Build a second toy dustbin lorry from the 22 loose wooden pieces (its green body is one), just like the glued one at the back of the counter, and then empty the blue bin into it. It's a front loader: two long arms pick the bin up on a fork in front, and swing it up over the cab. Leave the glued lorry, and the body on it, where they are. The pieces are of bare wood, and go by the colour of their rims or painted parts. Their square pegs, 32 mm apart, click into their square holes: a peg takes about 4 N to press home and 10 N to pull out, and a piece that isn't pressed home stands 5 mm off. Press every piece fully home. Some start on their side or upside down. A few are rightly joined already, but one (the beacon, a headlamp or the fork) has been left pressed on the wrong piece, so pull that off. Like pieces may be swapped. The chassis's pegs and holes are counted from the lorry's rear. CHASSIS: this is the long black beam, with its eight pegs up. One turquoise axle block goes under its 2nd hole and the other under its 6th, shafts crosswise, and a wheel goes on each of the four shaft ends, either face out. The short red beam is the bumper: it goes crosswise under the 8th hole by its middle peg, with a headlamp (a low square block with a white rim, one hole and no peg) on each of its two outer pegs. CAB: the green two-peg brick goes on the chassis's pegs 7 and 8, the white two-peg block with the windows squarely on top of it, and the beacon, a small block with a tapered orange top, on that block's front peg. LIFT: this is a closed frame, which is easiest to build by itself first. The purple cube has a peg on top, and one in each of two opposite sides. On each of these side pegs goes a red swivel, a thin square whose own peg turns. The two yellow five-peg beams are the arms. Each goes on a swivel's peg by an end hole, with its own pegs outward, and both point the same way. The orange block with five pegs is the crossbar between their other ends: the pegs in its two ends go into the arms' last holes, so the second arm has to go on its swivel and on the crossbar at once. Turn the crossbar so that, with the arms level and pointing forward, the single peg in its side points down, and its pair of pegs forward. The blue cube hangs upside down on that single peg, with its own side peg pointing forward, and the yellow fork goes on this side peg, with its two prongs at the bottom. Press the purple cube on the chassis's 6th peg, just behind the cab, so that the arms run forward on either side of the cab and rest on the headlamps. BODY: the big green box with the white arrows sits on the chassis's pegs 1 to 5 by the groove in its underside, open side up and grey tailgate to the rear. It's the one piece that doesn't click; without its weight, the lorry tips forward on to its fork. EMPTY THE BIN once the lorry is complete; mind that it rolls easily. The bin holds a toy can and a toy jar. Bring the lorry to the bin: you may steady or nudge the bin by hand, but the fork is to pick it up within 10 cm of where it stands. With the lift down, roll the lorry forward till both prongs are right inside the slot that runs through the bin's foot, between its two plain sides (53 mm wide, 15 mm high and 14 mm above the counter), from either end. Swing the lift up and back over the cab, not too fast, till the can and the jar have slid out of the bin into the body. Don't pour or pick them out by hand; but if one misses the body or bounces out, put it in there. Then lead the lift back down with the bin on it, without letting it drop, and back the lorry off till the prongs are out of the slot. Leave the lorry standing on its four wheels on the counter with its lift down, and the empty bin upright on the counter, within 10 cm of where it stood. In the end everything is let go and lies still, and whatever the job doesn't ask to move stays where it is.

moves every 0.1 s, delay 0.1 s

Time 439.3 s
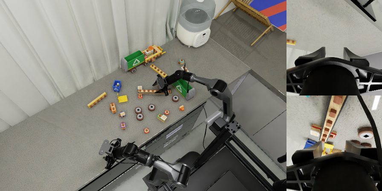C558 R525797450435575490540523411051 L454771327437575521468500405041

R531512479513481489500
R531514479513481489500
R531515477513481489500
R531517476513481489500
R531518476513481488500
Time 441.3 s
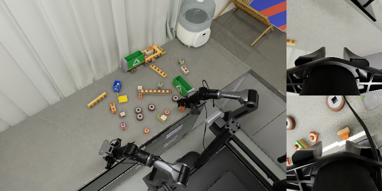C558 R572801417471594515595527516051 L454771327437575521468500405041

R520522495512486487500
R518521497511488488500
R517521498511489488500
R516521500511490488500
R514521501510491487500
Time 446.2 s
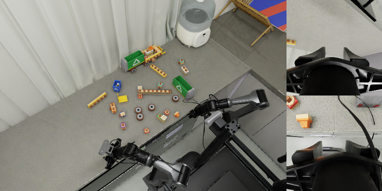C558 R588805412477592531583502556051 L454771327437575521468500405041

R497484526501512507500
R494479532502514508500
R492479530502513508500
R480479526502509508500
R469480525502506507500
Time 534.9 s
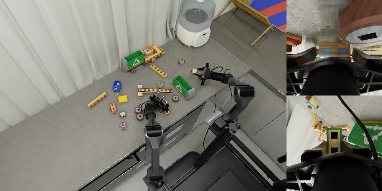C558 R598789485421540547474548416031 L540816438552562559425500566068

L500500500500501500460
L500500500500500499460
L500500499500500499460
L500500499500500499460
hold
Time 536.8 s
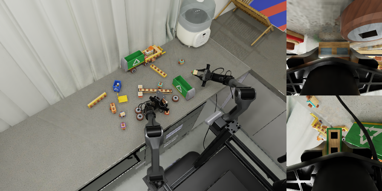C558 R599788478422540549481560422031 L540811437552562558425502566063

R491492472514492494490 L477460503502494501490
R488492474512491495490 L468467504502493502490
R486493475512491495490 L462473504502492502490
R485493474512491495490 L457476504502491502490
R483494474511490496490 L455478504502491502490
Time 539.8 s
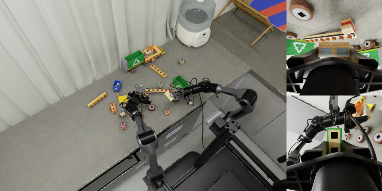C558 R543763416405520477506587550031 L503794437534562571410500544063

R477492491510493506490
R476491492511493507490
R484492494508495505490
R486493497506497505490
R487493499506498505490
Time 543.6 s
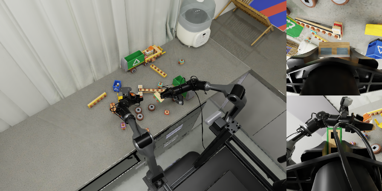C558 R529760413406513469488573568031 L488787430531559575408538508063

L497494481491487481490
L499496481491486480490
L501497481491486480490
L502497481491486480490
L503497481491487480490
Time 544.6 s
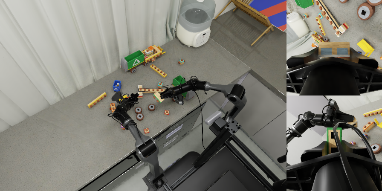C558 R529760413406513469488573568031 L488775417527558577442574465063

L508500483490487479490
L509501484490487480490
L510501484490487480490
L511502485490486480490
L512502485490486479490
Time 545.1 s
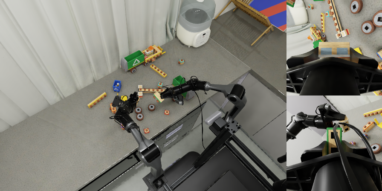C558 R529760413406513469488573568031 L492769411525558577470581449063

L514503486490486479490
L516503488490487479490
L518504489490487479490
L520505490490487479490
L521506491490486479490
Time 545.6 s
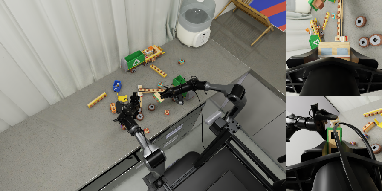C558 R529760413406513469488573568031 L499763405523559578506579439063

L523508493489486480490
L523509495490487481490
L516511498492490485490
L512513502493492489490
L509514504494494491490
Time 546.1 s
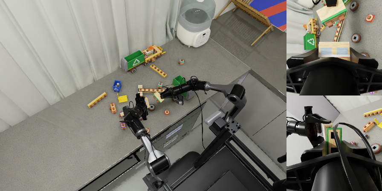C558 R529760413406513469488573568031 L508760402524560576529571436063

L508515505494494492490
L506515506495495494490
L505515506495495494490
L504515506495495495490
L503516506495495495490
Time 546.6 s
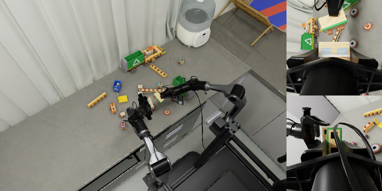C558 R529760413406513469488573568031 L513760402524560576537567435063

L503516506495496495490
L500516507496497496490
L497516507496498498490
L495516507497498499490
L495516506497498499490
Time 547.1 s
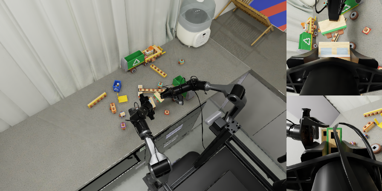C558 R529760413406513469488573568031 L515760402524561576541565436063

L495516507497499499490
L495517507496499499490
L496515506497499499490
L497511504
L498506502
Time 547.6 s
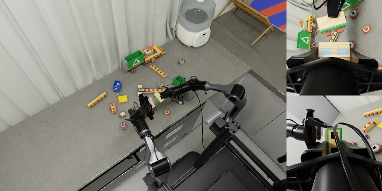C558 R529760413406513469488573568031 L513763403523562575542563435063

L499502501
hold
hold
hold
L503498502
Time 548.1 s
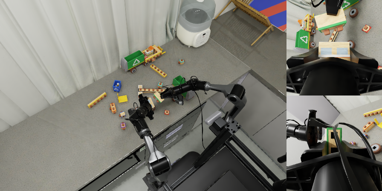C558 R529760413406513469488573568031 L513764404523562575542563434063

L505496504
L507495505
L506493506
L505492506
L505492506
L505492506
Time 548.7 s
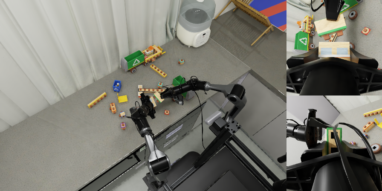C558 R529760413406513469488573568031 L517763406524563574542562433063

L503493504
L500494503
L499494502
L499494502
L499494502
L499495501
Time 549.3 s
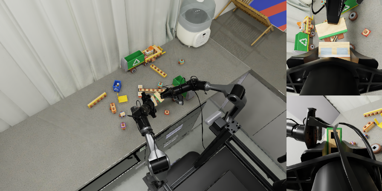C558 R529760413406513469488573568031 L517763406524563574542562434063

L499496501
L499497501
L500497500
hold
hold
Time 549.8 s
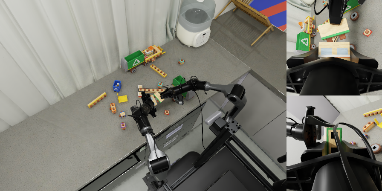C558 R529760413406513469488573568031 L517762407523563574542562434063

hold
L500501500
L501503501
L502505501
L503508500
L503510499
L503510499
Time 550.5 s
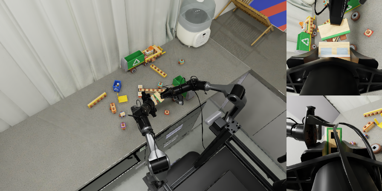C558 R529760413406513469488573568031 L517763407523562575543563435063

L504509499
L504508499
L504507499
L503506499
R500498499 L505506499502502495490
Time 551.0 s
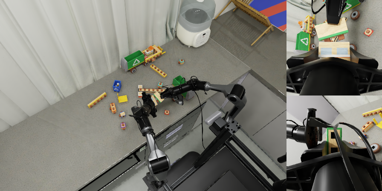C558 R529761413406514470489573568031 L518764408522562575542564435063

R500498499 L506507499505503491490
R500498498 L506508499507503488490
R500498498 L506507500508503487490
R500498498 L507507500507503486490
R500498498 L507506500507504486490
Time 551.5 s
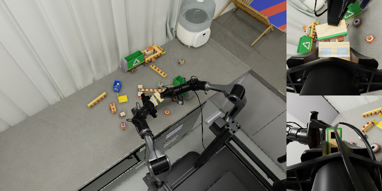C558 R529761414406514470489573568031 L519765408531550581549564441063

R500498499 L508506500507504485490
R500498499 L509506500508505485490
R500498499 L509505499505504488490
R500498498 L509504498502504492490
R500498498 L508501498500504494490
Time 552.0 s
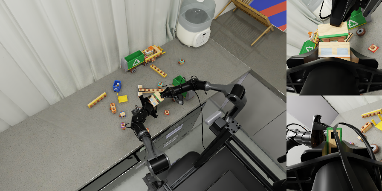C558 R529761414405514471489572569031 L519766410536538585557564448063

R500498498 L507499497499504495490
R500499498 L506497497497505494490
R500499498 L506495496495506492490
R500500498 L506496496494506492490
R500501498 L507498496494506492490
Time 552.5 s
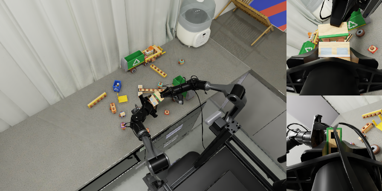C558 R529760414405513470489573568031 L519764409539539583557561445063

R500502498 L506500497499503495490
R500502499 L505500498504500499490
R500502499 L505501498507499501490
R500502499 L505501498508498501490
R500502500 L505501499506499500490
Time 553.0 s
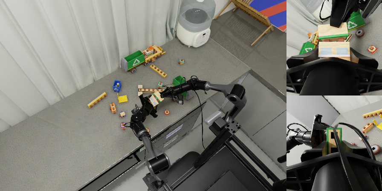C558 R529760414406513470488571569031 L520764409537537585557564448063

L505500499505500500490
R499501500496501499490 L505499499500503497490
R499500500496501499490 L505498498496505494490
R499500501496501499490 L507498499497501490490
R499501500497500499490 L509498499499497487490
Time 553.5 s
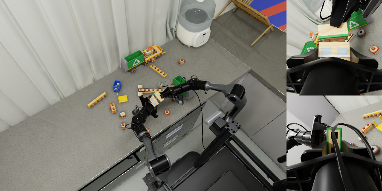C558 R529760414406513470488572568031 L520765409536537585558563448063

L509499499500497489490
L509499499501499491490
R500502499503499500490 L510499498500502493490
R500502501504500500490 L512499497500504494490
R500503503503501500490 L514498496500505494490
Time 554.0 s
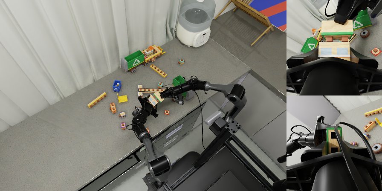C558 R529759413406512468488575565031 L518765410531535588564561453063

R500503503503501500490 L514498496500505494490
R500503503 L513498496500505495490
R500503503 L513498497500505496490
R500503503 L512497497500505497490
R500503503 L511497497501505498490
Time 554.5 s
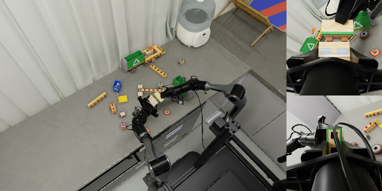C558 R529759413406512468487573567031 L518765410532534588566558453063

R499502503 L510497497501504498490
R499503504 L510497497500504498490
R499503504 L509498498500503499490
R499503504 L508498498500503499490
R499503504 L508498498500503499490
R499503504 L508498498500503499490
R499503504 L508498498
R498503504 L508498498
R498503504 L508498498
R498503504 L508498498
R498503504 L508498498
R498503504 L508498498
R498503504 L508498498
R498503504 L505499496
R498503504 L502501494
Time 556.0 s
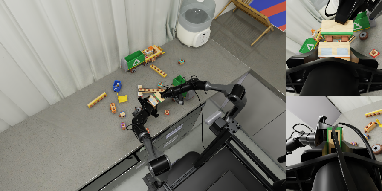C558 R529759413406512468486573567031 L519765410533534588566558453063

R498503504 L502501495
R498503504 L499501495
R499503504 L494502496
R499503504 L493502496
R499502502 L489502496
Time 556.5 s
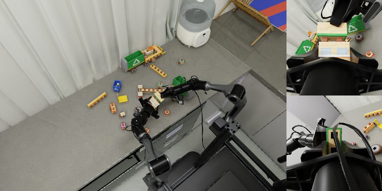C558 R529759414406513470488572568031 L521766407539533586565555448063

L485503496501497503490
L483503497501496503490
L483503499501495503490
L483503501501494503490
R501498499 L483503501500494503490
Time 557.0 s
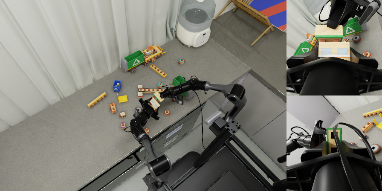C558 R529760414406514470489573568031 L522766406542532585565555447063

R501498499 L483503502500494503490
L483503502500494503490
L483503502500494503490
R501498499 L485503502500495503490
R501498499 L488504502500496503490
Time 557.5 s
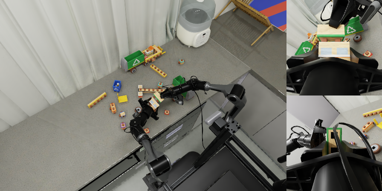C558 R529760413406514469488573568031 L520766406540532586565556449063

R501498499 L491503502499497502490
R501498499 L495503501
L498503500
hold
hold
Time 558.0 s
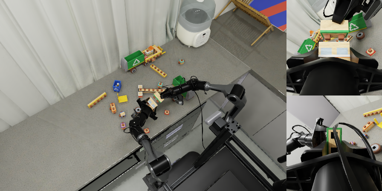C558 R529760413406514469488573567031 L518766406537533587565557451063

hold
L500500485498498503490
L500500470497497505490
L500500468497497506490
L498499471493498510490
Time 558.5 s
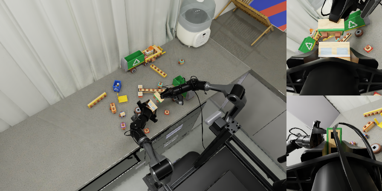C558 R529760413406513469488573567031 L517766399533536587564559451063

L497498474490499514490
L494496489487501517490
L491493505486503518490
L492495517490503514490
L492500522493501509490
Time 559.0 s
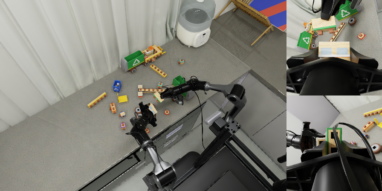C558 R529760413406513469488573567031 L517763394527556579549562439063

L492503522496500506490
L492501520498500505490
L493499517499500505490
L494498516500500505490
L494498515500499505490
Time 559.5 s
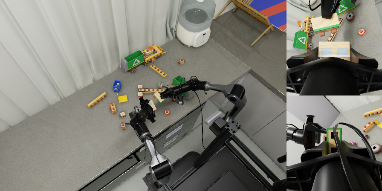C558 R529760413406513469488573568031 L516764400526561574545560434063

L494498515501499505490
L493498515501499504490
L493497512501499504490
L494497509502499504490
L494497507502499503490
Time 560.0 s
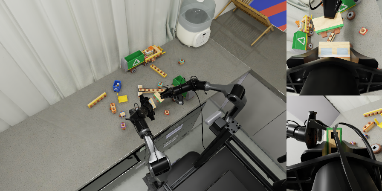C558 R529760413406513469488573568031 L515764403526564573543560432063

L495497507502499503490
L494497507503498503490
L494496507503498503490
L494496506503498503490
L495497505502498503490
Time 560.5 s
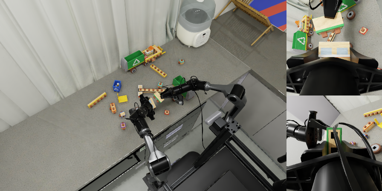C558 R529760413406513469488573568031 L515764403525563573543561433063

L497498503
L498499502
hold
hold
hold
